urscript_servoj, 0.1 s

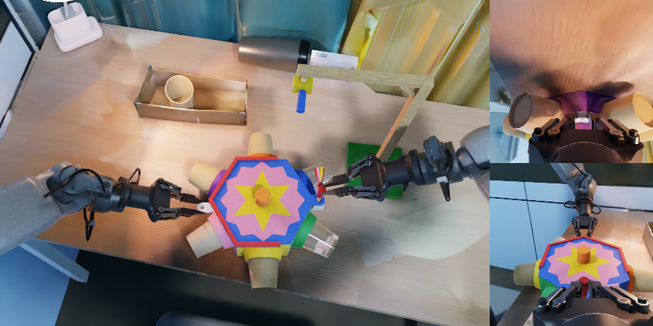R joints 14 49 -84 53 67 30 -74, 503 -107 159, -20 84 -49, 97 25 3, 14. L joints 12 -37 63 -68 132 25 -43, 454 146 52, 16 -85 -50, 98 18 0, 22. Camera 120 -13 1089, 40 7 -91, 18 -98 0
servoj([0.2525, 0.8537, -1.4625, 0.9186, 1.1703, 0.5205, -1.2842]) # right
rq_move(214) # right
servoj([0.2028, -0.6453, 1.0956, -1.1823, 2.2986, 0.4287, -0.7582]) # left
rq_move(193) # left

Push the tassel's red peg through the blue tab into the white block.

servoj([0.2504, 0.8572, -1.4648, 0.9168, 1.1669, 0.5203, -1.2824]) # right
rq_move(255) # right
rq_move(255) # left
